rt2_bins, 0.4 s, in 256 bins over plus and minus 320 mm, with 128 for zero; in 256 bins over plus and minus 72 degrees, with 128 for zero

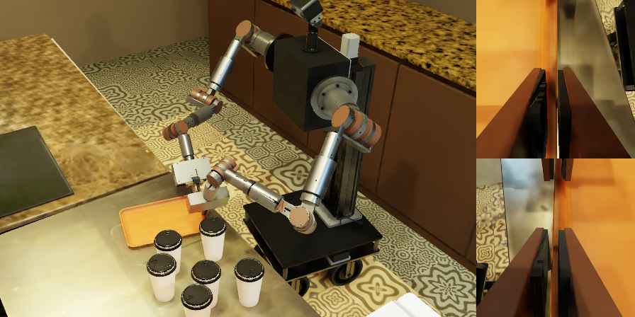R 606 144 37, 3 71 -70, 100 -4 0, 5. L 611 224 33, -2 -50 -86, -100 5 0, 6. Base. Camera 1091 1716 1338, -32 -76 -56, -92 38 0

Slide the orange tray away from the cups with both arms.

0 130 120 128 128 128 131 245 129 120 128 128 129 132 251 128 128 128
